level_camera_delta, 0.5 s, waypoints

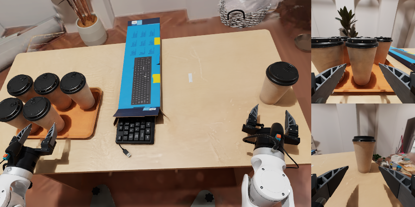R 280 635 337, 34 13 93, 94 1 -34, 82. L -467 619 321, 6 14 99, 100 0 -6, 82. Camera 703, -11 84 52, 99 13 0

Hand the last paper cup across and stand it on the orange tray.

R503506501500500500501 L499497489500500501501
